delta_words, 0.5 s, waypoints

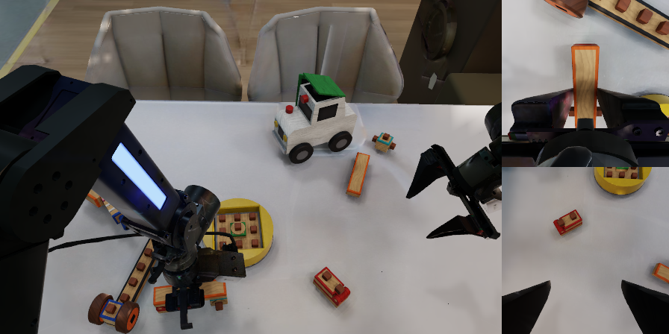R 285 527 341, -50 87 -7, -14 0 99, 77. L -111 649 257, -1 100 1, -14 -1 99, 31. Camera 702, 0 76 64, 100 0 0

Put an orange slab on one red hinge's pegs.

R right 0 tipaway 0 open 1 L up 5 near 1 tipaway 0 close 31
